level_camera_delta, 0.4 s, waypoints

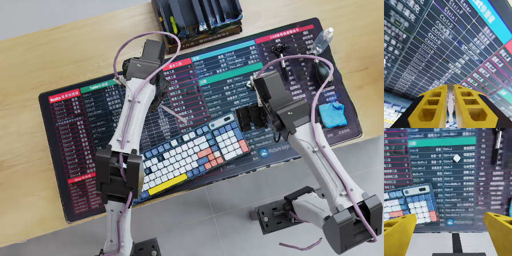R 190 1082 284, -9 95 30, 96 0 28, 94. L -103 1159 338, 1 100 2, 54 -2 84, 9. Camera 1223, 0 98 22, 100 0 0

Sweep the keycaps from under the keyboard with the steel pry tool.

L509534501498498500491
